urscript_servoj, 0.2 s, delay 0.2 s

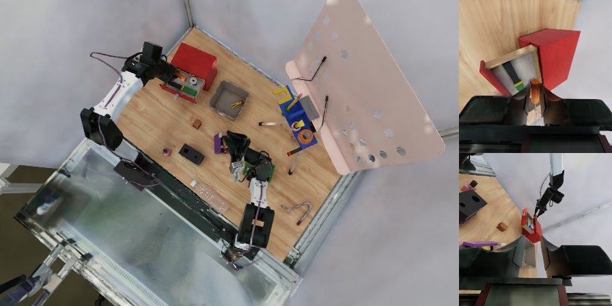R joints 24 109 54 82 -77 -35, 328 10 228, -20 97 10, 49 2 87, 34. L joints 13 99 86 -43 -4 -79, 438 388 168, 52 20 -83, 85 1 53, 19. Camera 170 -107 1087, 13 8 -99, 60 -80 1
servoj([0.4110, 1.8995, 0.9419, 1.4258, -1.3515, -0.6133]) # right
rq_move(160) # right
servoj([0.2351, 1.7269, 1.4992, -0.7544, -0.0663, -1.3819]) # left
rq_move(202) # left

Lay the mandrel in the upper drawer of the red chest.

servoj([0.2434, 1.7683, 1.4730, -0.6942, -0.1345, -1.4069]) # left
rq_move(255) # left
